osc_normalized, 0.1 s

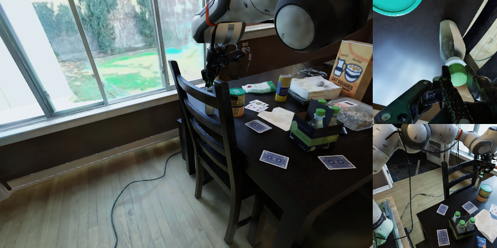R 824 -55 167, 23 7 -97, -34 94 -1, 25. Camera 109 399 485, 77 -34 -54, -44 -89 -7

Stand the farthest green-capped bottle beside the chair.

[0.000, 0.000, 0.000, 0.000, 0.000, 0.000, 0.99]
